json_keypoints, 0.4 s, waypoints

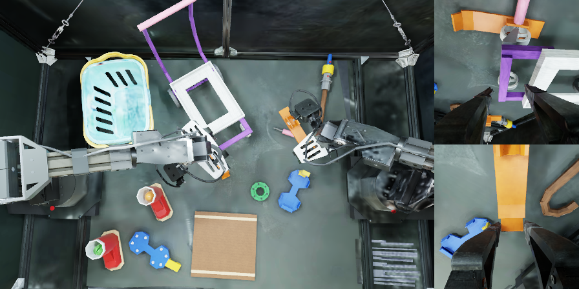R 108 -249 89, 0 1 -100, 51 -86 0, 25. L 106 18 129, 16 -27 -95, 80 60 -4, 35. Camera 3 7 866, 15 2 -99, 1 -100 -1
{"right": {"points": [107.5, -250.0, 209.0, 96.4, -229.6, 89.1, 119.4, -268.8, 88.9]}, "left": {"points": [87.0, 50.8, 242.5, 128.3, 34.3, 127.7, 84.4, 1.3, 129.9]}}

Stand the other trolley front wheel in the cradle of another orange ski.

{"right": {"points": [107.6, -250.1, 208.7, 103.0, -240.8, 88.7, 113.1, -258.0, 88.7]}, "left": {"points": [90.2, 46.0, 242.5, 134.2, 26.7, 129.1, 86.5, -2.2, 129.2]}}
